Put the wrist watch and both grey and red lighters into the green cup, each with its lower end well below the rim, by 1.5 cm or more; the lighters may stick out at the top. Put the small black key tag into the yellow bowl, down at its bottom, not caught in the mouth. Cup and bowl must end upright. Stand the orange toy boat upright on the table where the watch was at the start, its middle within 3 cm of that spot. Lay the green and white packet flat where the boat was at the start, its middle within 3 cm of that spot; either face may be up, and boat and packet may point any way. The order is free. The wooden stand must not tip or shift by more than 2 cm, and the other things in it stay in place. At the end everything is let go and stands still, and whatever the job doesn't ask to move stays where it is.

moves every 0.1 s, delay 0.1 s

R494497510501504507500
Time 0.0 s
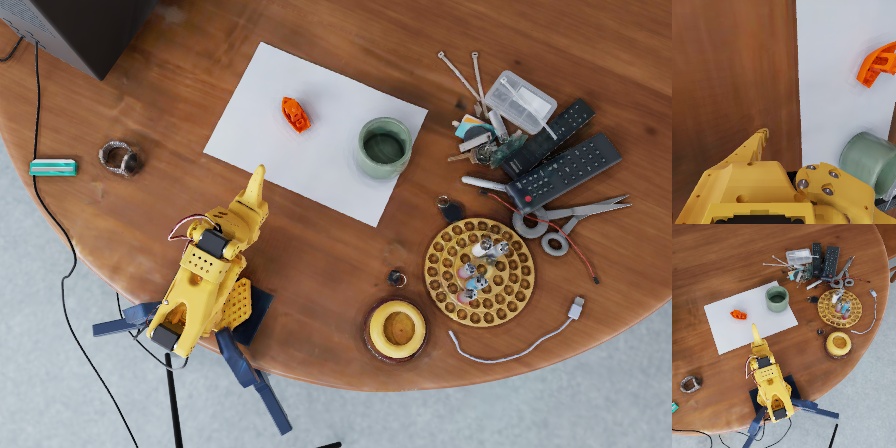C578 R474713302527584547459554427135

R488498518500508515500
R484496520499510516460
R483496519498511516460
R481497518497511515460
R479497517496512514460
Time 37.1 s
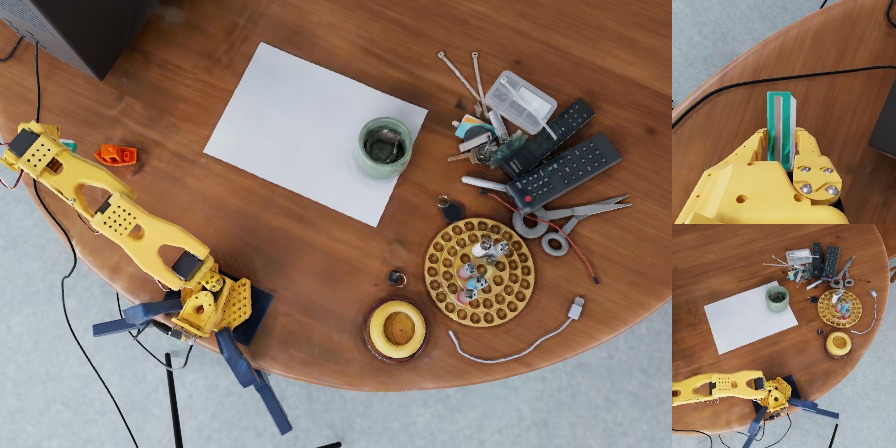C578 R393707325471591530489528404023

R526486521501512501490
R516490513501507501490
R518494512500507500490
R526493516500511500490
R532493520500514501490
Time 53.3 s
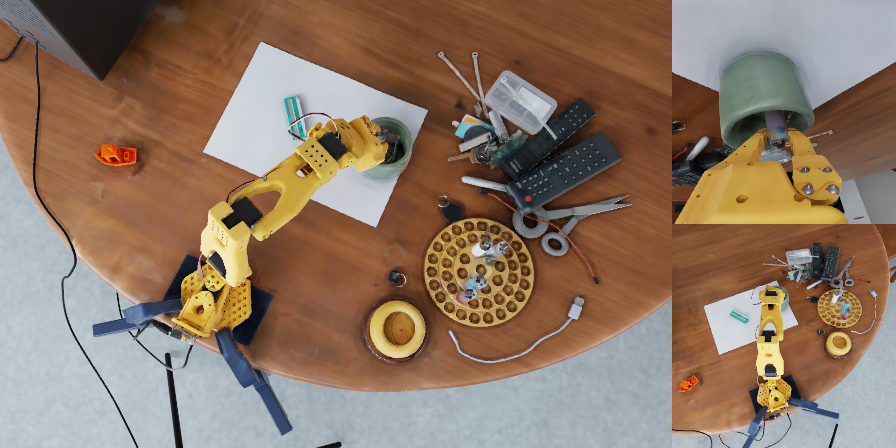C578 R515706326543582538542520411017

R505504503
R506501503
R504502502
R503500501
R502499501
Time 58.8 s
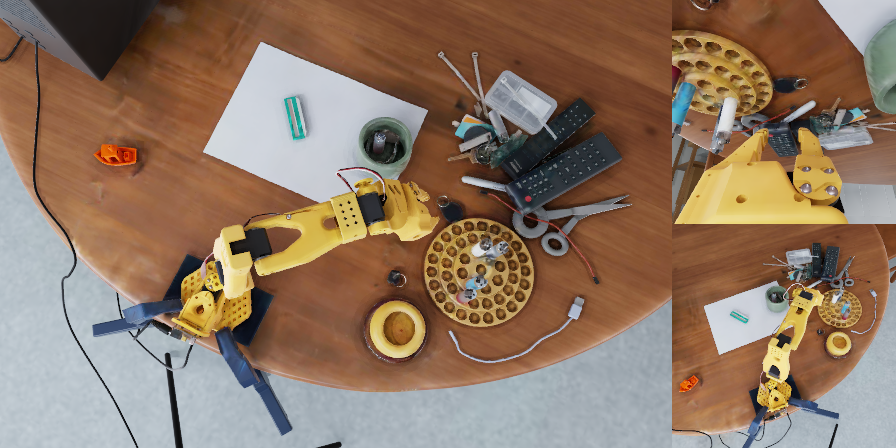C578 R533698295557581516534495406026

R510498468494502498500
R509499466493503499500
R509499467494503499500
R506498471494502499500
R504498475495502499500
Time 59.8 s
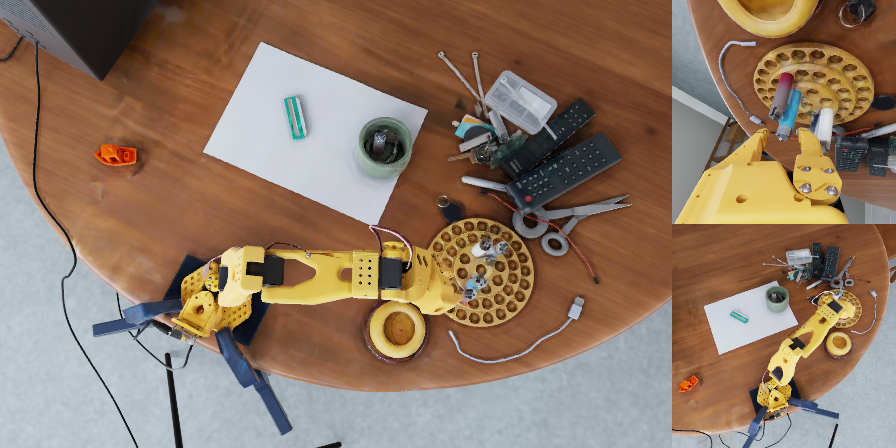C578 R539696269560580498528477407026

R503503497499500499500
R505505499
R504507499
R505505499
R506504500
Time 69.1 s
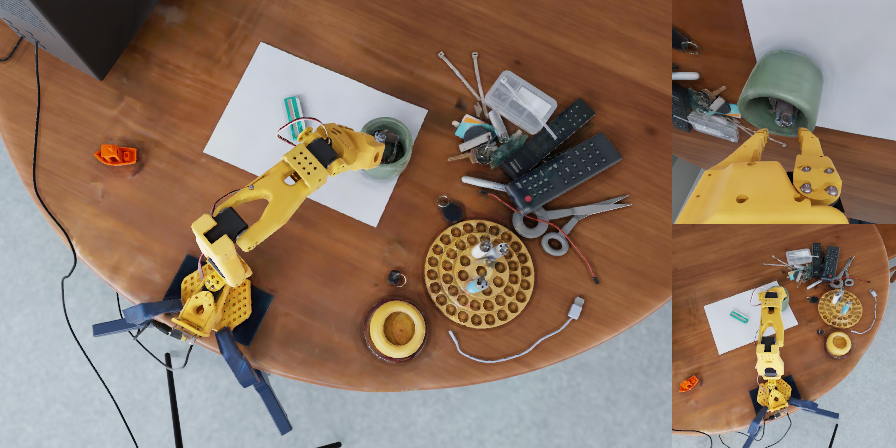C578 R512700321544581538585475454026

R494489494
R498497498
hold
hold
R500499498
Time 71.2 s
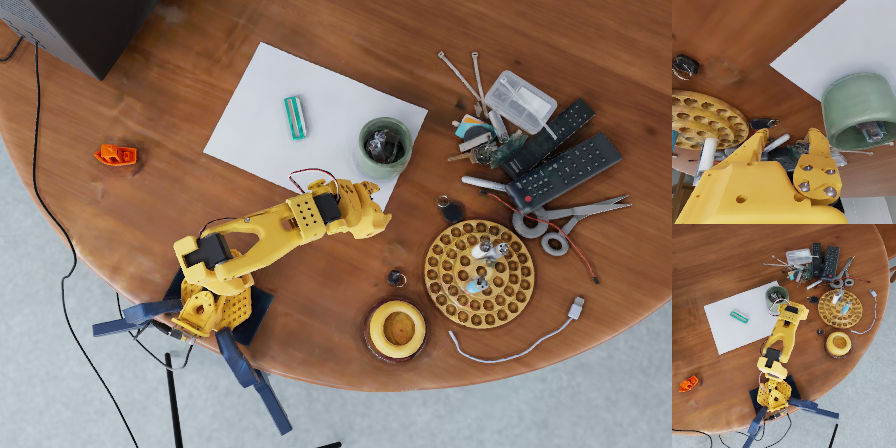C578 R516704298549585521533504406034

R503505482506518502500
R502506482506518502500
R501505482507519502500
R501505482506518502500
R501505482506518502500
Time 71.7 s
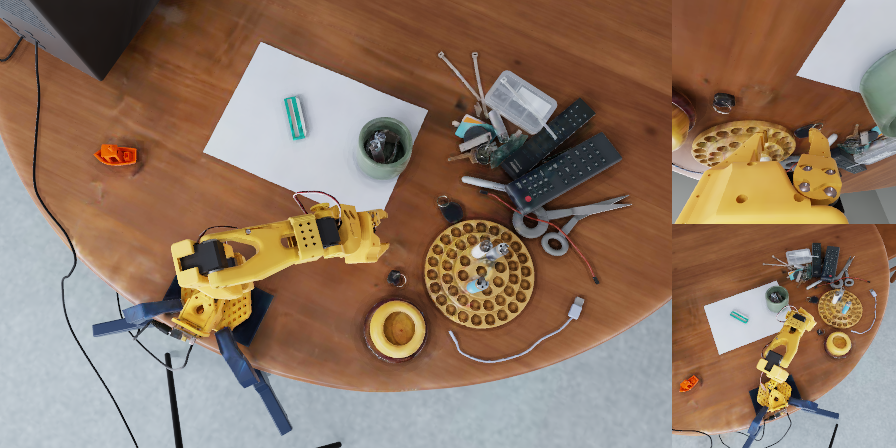C578 R517707288550586513500516401034

R500506483506518501500
R499506483506518501500
R498505483506519502500
R499505482506519501500
R500503489504511500500
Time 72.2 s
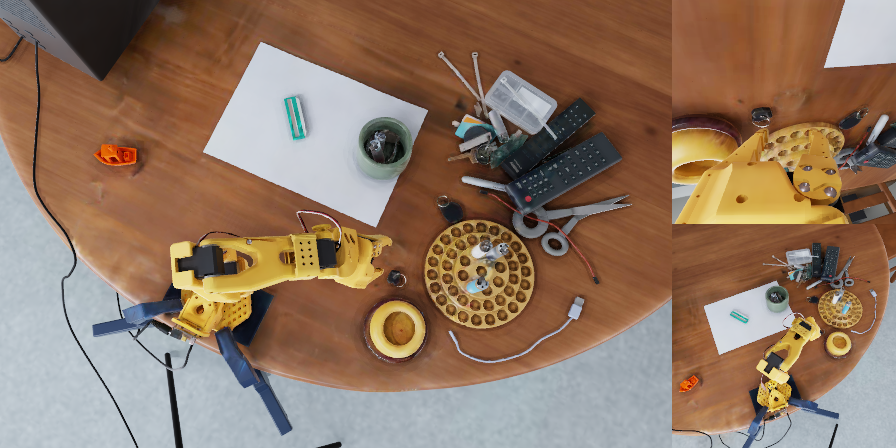C578 R517710279550587506467526409034

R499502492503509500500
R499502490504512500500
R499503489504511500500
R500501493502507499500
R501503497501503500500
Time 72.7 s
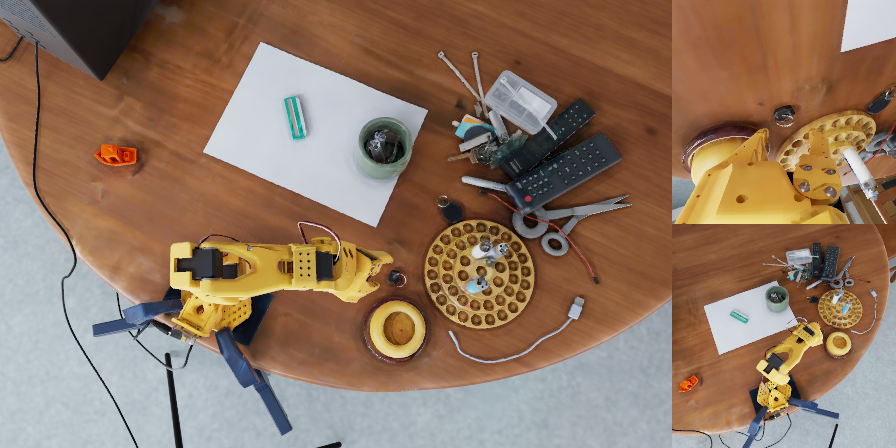C578 R516712275549587502451530418034

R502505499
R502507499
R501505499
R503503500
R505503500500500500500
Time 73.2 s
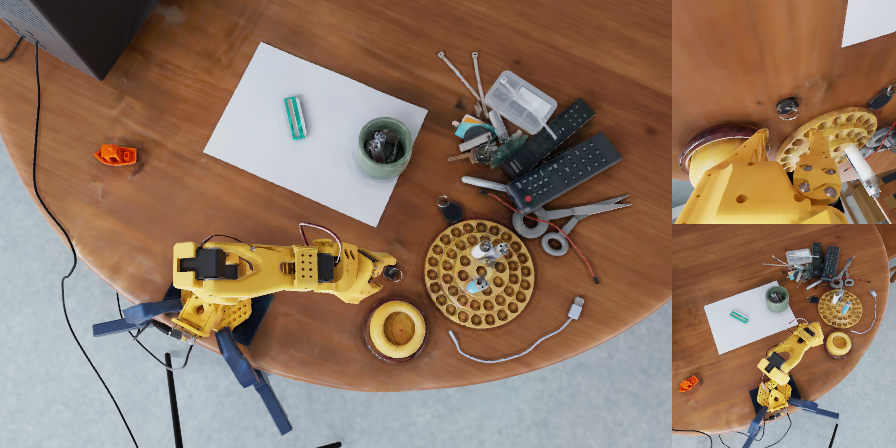C578 R517713274551586502451531419034

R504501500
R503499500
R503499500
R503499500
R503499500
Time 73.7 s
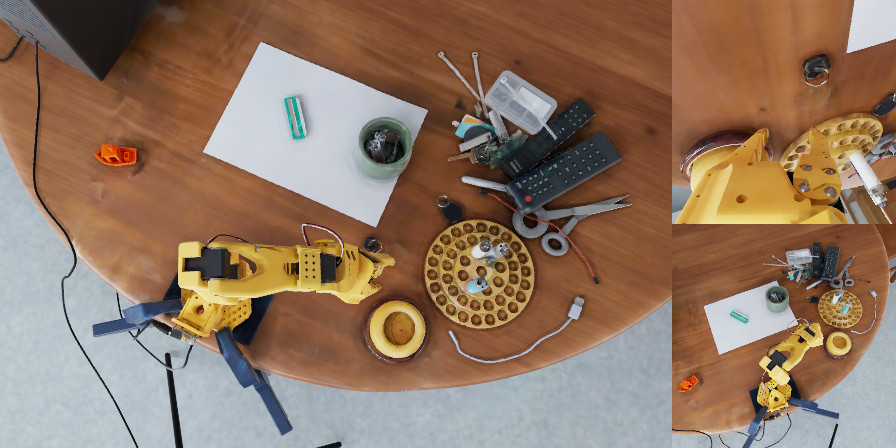C578 R517714274549587502450530419034

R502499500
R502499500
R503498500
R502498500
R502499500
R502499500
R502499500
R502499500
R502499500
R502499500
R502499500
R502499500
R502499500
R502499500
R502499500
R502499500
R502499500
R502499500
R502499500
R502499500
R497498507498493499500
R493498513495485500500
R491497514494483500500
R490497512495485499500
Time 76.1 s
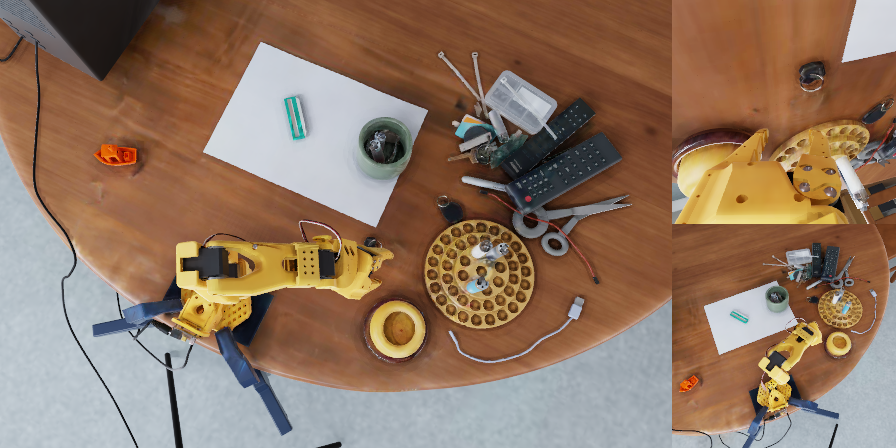C578 R516713277551586504460528413034

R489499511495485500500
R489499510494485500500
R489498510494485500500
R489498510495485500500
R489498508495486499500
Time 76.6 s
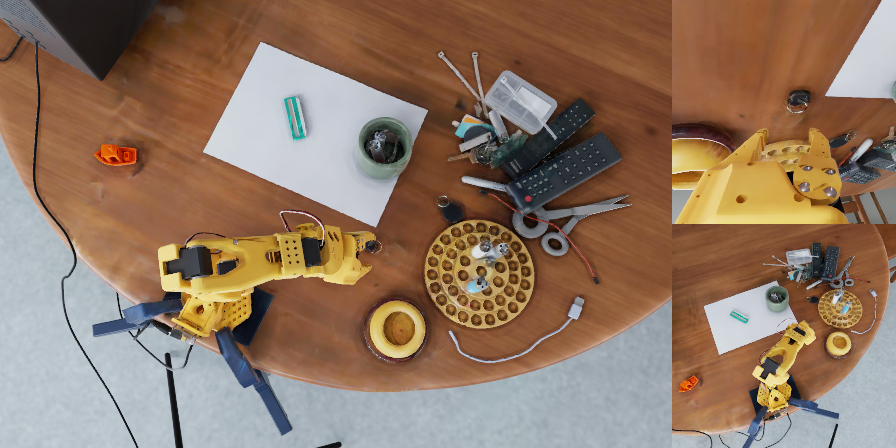C578 R511712283550586510486519403034

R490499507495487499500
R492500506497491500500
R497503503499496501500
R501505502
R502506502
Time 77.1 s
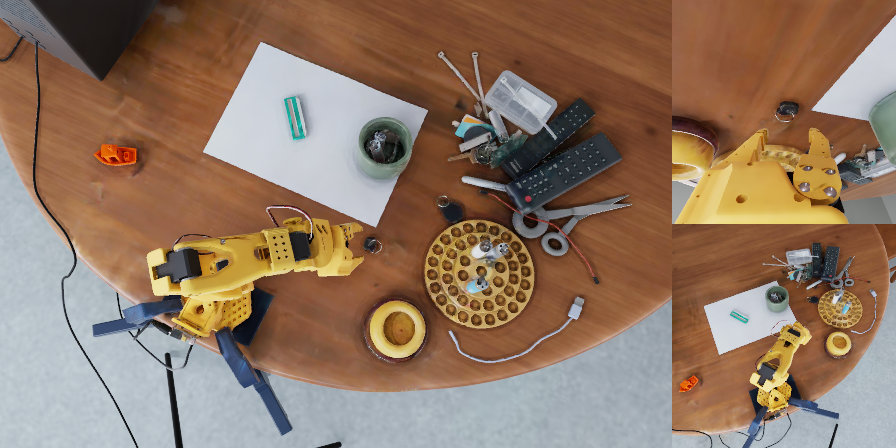C578 R508712285550586513501514401034

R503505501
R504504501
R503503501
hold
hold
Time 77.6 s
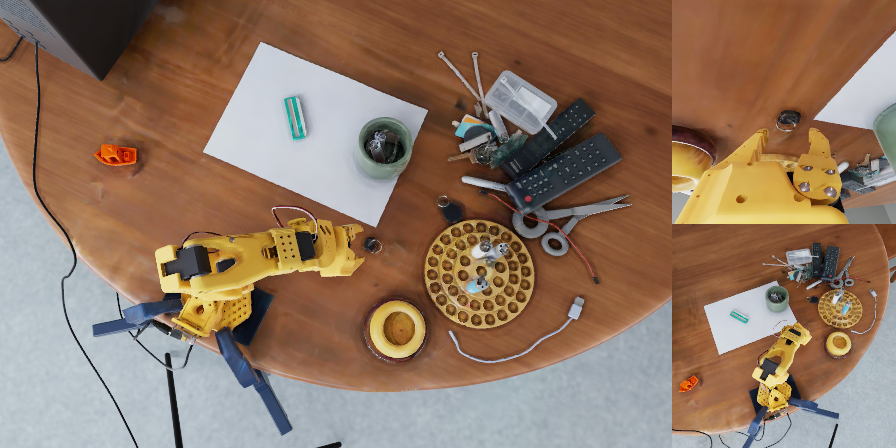C578 R509714286548587512501513401034

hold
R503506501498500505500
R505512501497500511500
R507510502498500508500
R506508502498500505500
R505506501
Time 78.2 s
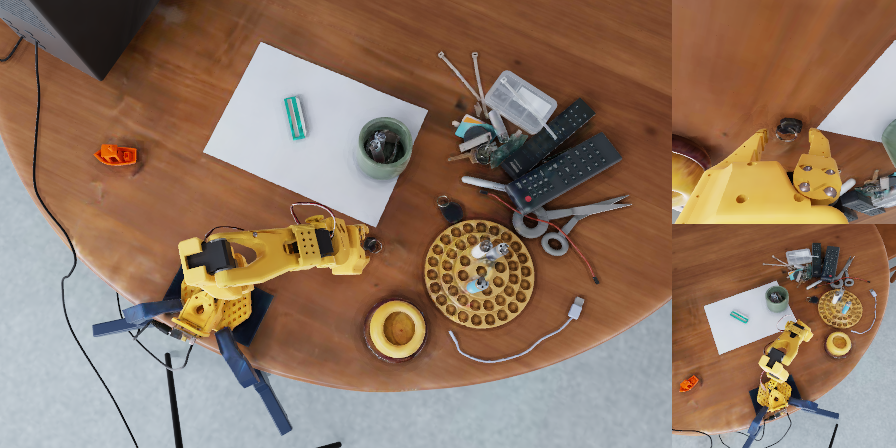C578 R511719286539592510501511401034

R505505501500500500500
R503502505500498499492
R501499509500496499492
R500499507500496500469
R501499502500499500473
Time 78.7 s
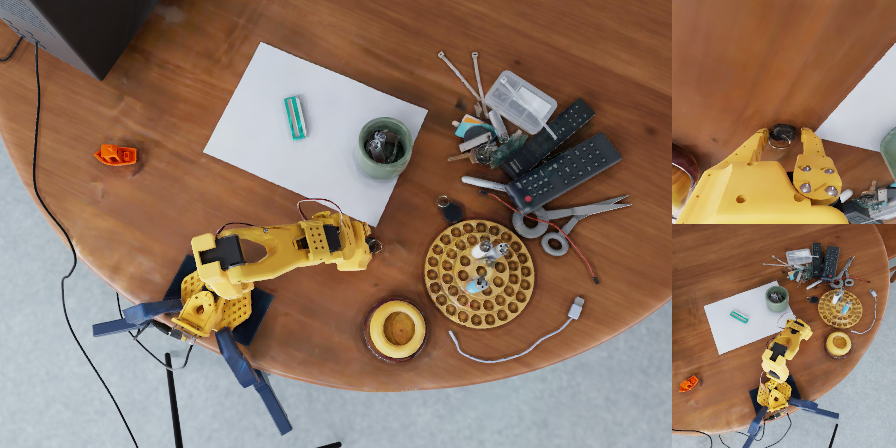C578 R512720288536593511503510401025

R501499501500500500480
R501499501500500499480
R501500501500500499480
R500490500
R499481500
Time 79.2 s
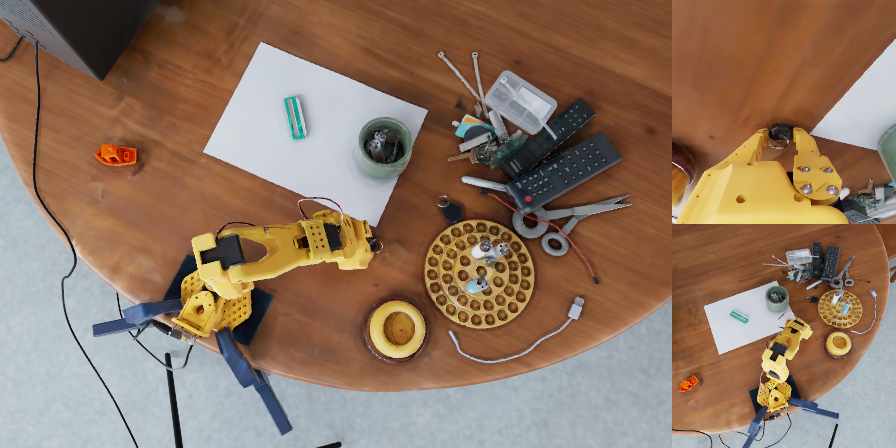C578 R512720288536593511504510401022

R501477500
R501478500
R501486500
R502494500
R501498500
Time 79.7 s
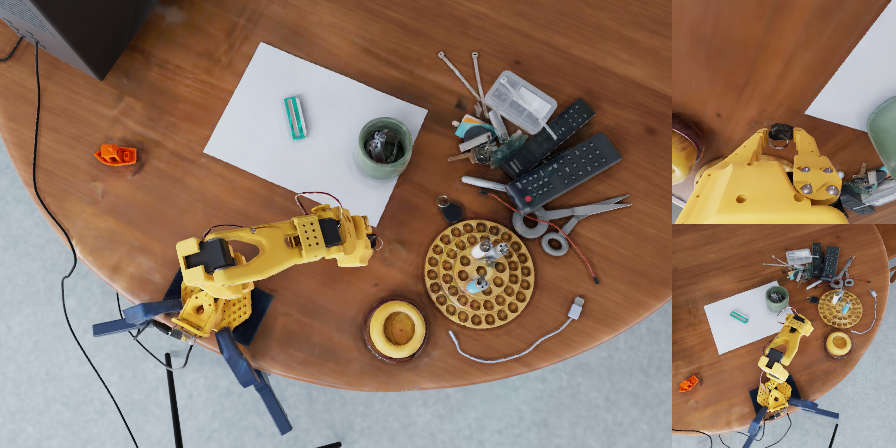C578 R511713288536593510504510401022

R501498501
R501498500
hold
R501498500
R501498500
R501498500
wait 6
R506493488499507503490
R512486477499513505490
R516486471499515505490
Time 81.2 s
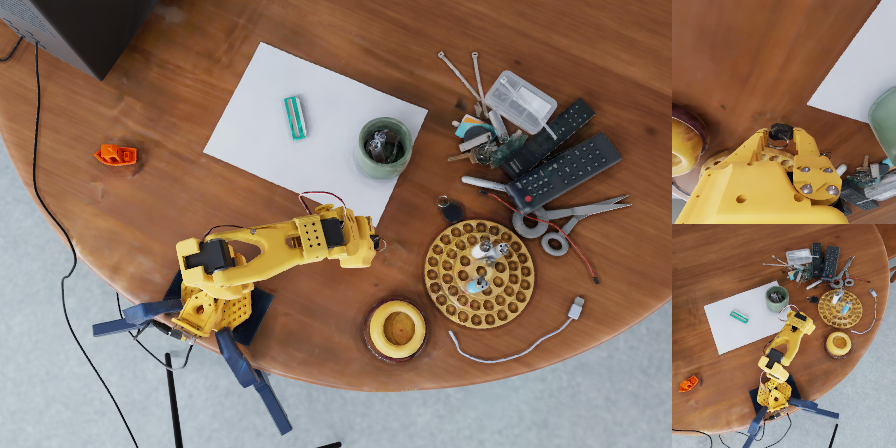C578 R513709286536593509499510400021

R513490470499515507490
R508494482500509504490
R506498485500507503490
R506501479500510505490
R507501470500514505490
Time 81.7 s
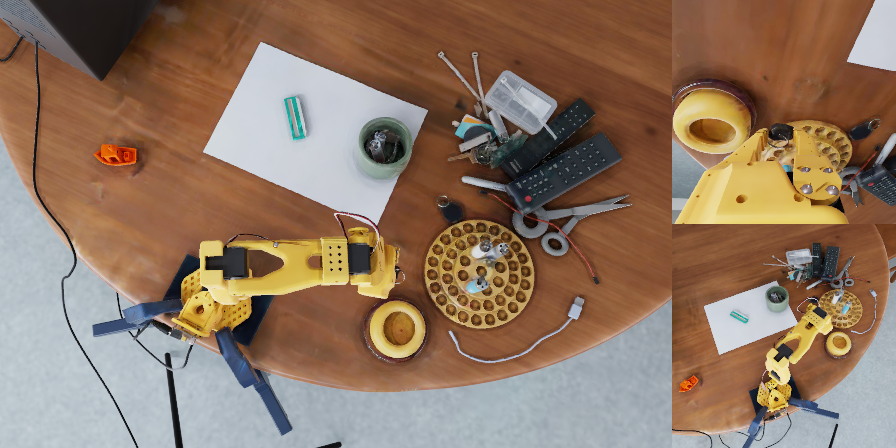C578 R519704274529596501478508403021

R506502467501515506490
R504502480500509504490
R502502483501507503490
R501502478501509505490
R501502478501510504490
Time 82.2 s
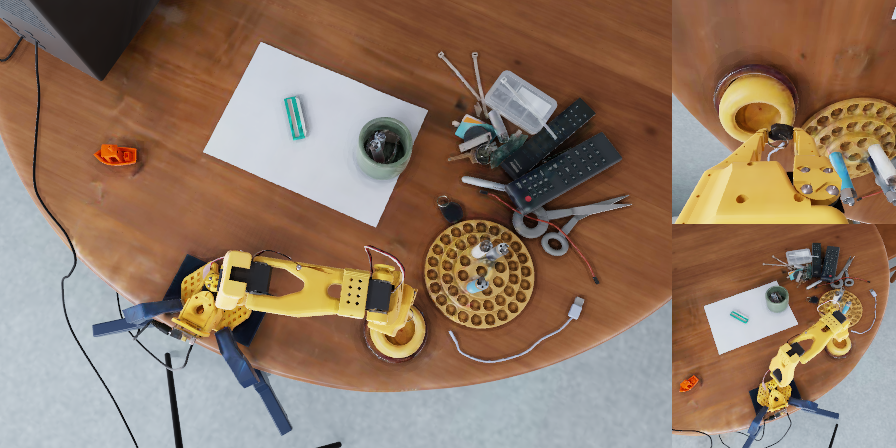C578 R521704261522598497459506409021

R501501487501506502490
R500508494501503502490
R499512498
R498513499
R498512499
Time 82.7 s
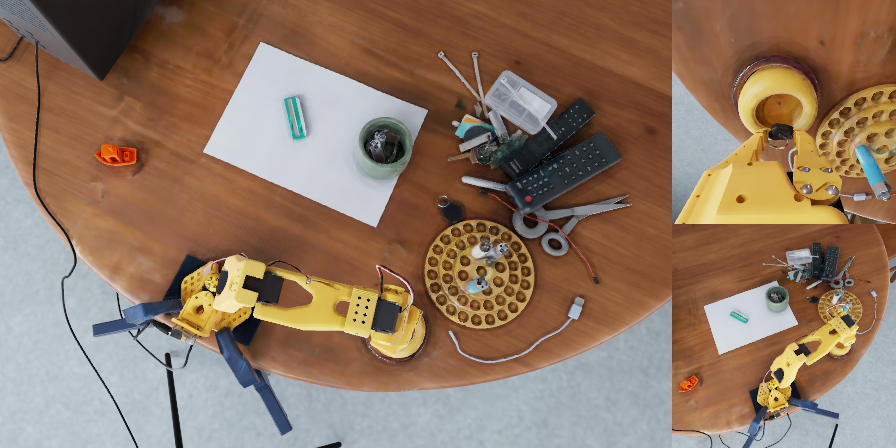C578 R522706256519598496453505412021

R498510499
R498509499
R499509500
R499510500
R499508500
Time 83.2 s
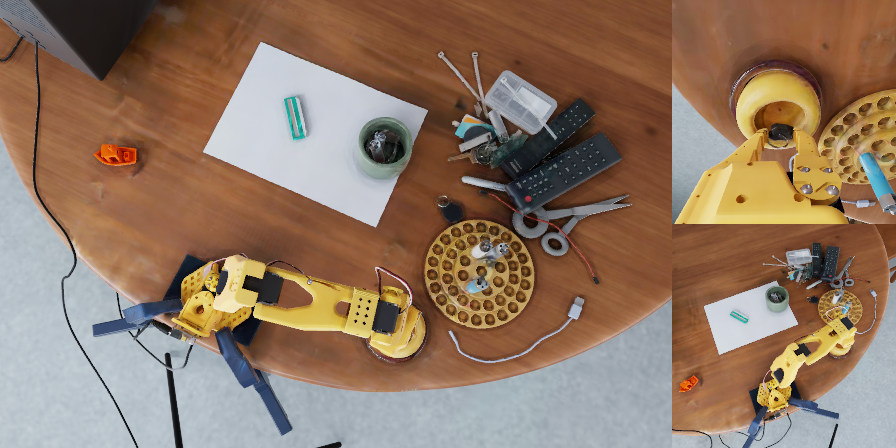C578 R522709256520598496453506412021

R498506500
R499504500
R499504500
R499504500
R499503500
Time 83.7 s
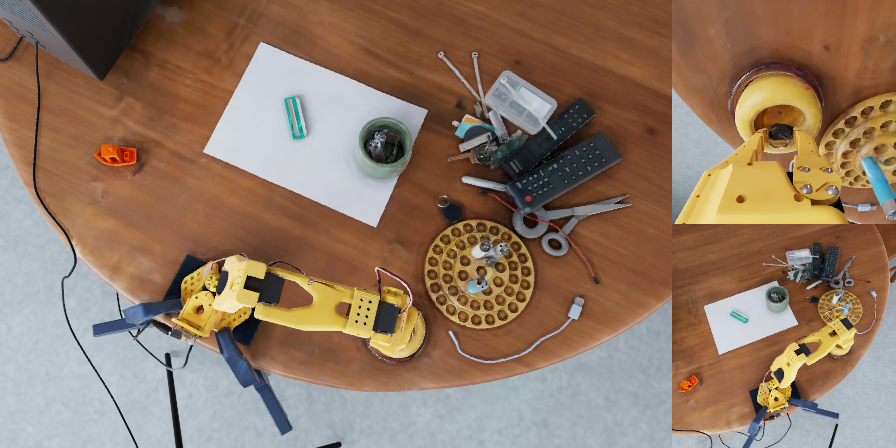C578 R522710256519598496453505412021

R499503500
R498504500
R498504500
R499503500
R499503500
R499503500
R499503500
R499503500
R499503500
R499503500
R499503500
R498504500
R498504500
R499503500
R499503500
R499503500
R499503500
R499503500
R499503500
R498504499500500501514
R498505498500500501507
R498503498500501501505
R498501497
R499488502500499499500
R500476507499497497500
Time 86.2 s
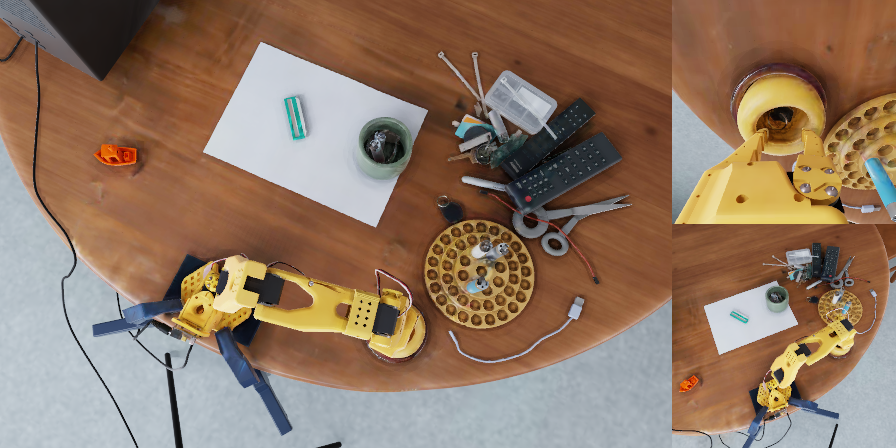C578 R521711256518598496452505413028

R494476507498498492500
R489477505497499487500
R483484505497500488500
R484485504497500486500
R490493502498500493500
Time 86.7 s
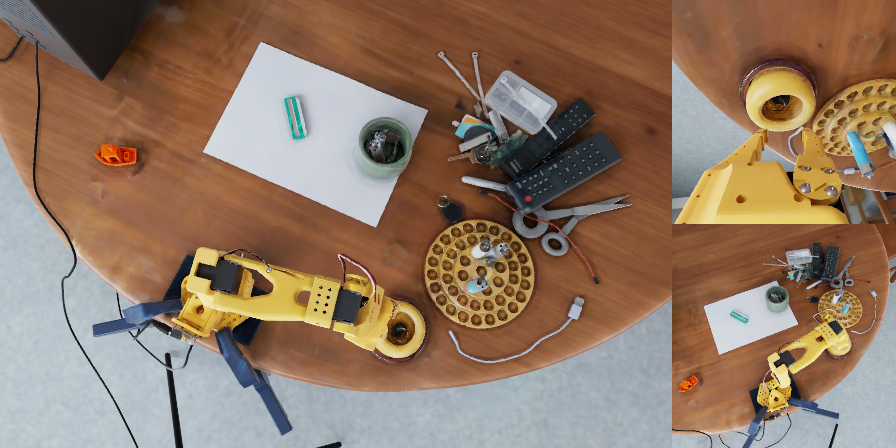C578 R516699257536593491454510412028

R497500501
R499502501
hold
hold
hold
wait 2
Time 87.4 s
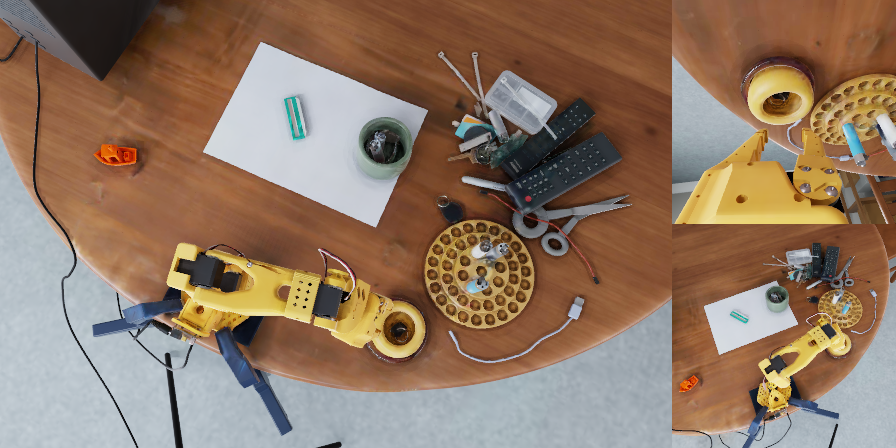C578 R515697258541591490454511412028

hold
hold
hold
hold
hold
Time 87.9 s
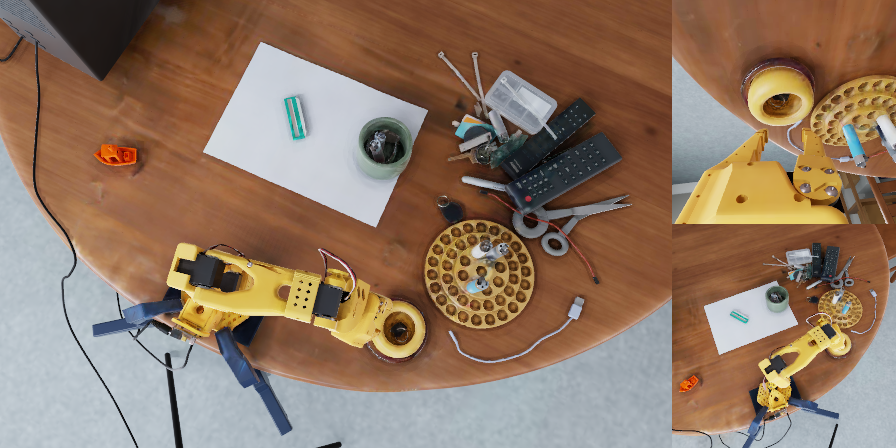C578 R515697258540591490454511412028

hold
hold
hold
hold
hold
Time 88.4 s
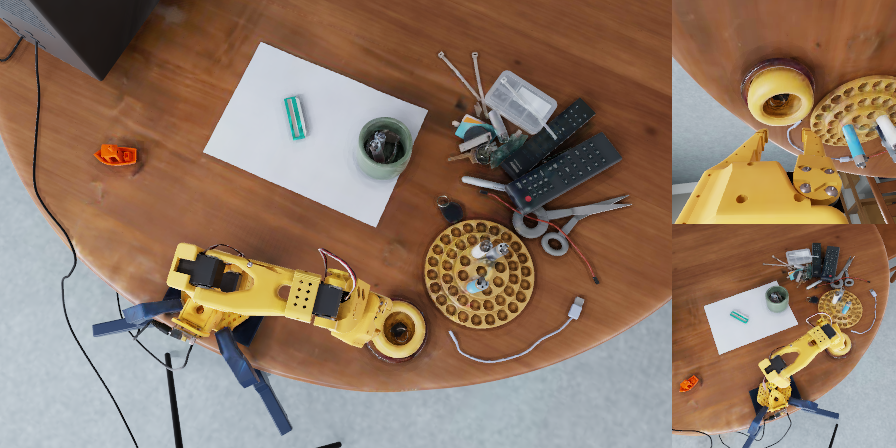C578 R515698258540591490454511412028

hold
hold
hold
hold
hold
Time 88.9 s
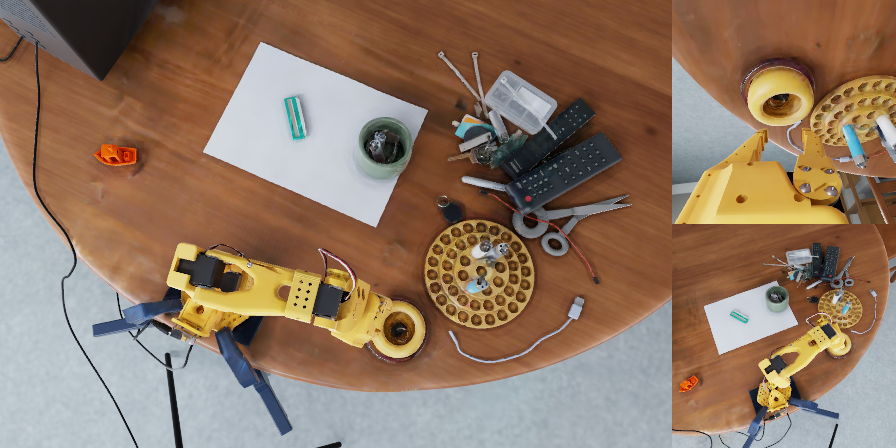C578 R515698258540591490454511412028

done
